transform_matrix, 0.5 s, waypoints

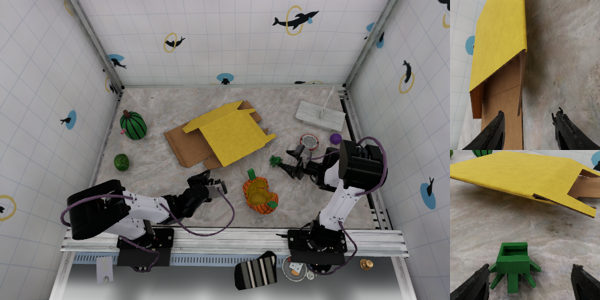R 314 -222 44, 51 82 -25, 85 -53 2, 65. L 221 83 70, 83 -33 -44, -53 -28 -80, 39. Camera -165 -14 946, 50 4 -87, 2 -100 -3
right matrix: 0.113 0.850 0.514 0.314 0.219 -0.526 0.822 -0.222 0.969 0.020 -0.246 0.044; gripper: 0.065
left matrix: -0.137 -0.533 0.835 0.221 -0.902 -0.281 -0.327 0.083 0.409 -0.798 -0.443 0.070; gripper: 0.039

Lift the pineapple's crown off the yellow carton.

right matrix: 0.132 0.866 0.482 0.305 0.192 -0.499 0.845 -0.215 0.973 -0.019 -0.232 0.042; gripper: 0.066
left matrix: -0.133 -0.532 0.836 0.222 -0.902 -0.284 -0.324 0.083 0.411 -0.797 -0.443 0.070; gripper: 0.038
